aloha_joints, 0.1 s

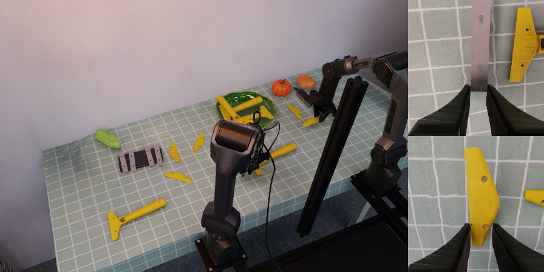R joints -1 104 -58 1 48 -91, 311 -291 54, 0 0 -100, 100 0 0, 23. L joints -47 91 -39 5 31 -46, 194 103 50, 17 -8 -98, -13 -99 6, 17. Camera -459 557 1016, 64 -29 -71, -42 -91 0
[-0.828, 1.589, -0.681, 0.079, 0.537, -0.798, 0.17, -0.013, 1.809, -1.008, 0.021, 0.833, -1.586, 0.23]

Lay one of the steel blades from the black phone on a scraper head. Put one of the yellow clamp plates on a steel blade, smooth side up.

[-0.863, 1.599, -0.706, 0.102, 0.545, -0.854, 0.12, -0.013, 1.809, -1.008, 0.021, 0.833, -1.586, 0.19]
